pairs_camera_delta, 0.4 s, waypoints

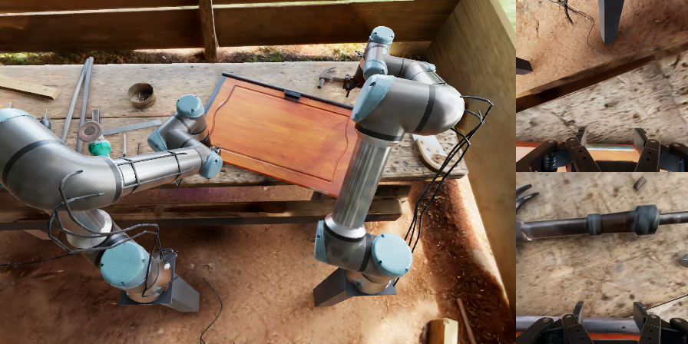R 417 -320 1340, -2 47 88, 95 29 -13, 66. L -201 -48 1185, -1 47 88, -95 -29 14, 66. Camera 1074, 1 -47 -88

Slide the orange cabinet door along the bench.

R: position x=-3 y=+18 z=+26 rotation rx=-0.3 ry=-0.1 rz=-0.3 grip=-1 | L: position x=-2 y=+11 z=+28 rotation rx=+0.0 ry=-0.1 rz=-0.2
